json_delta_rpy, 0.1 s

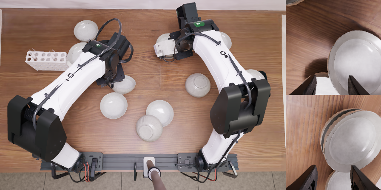R 449 -139 128, 32 11 -94, 89 30 34, 37. L 318 124 113, 11 12 -99, 33 -94 -8, 37. Camera 59 -4 785, 28 -1 -96, 1 -100 1

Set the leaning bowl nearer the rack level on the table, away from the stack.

{"right": {"position": {"x": -0.1, "y": -0.2, "z": 0.3}, "rotation": {"roll": -0.1, "pitch": -0.1, "yaw": 0.0}, "grip": 0.40}, "left": {"grip": 0.39}}
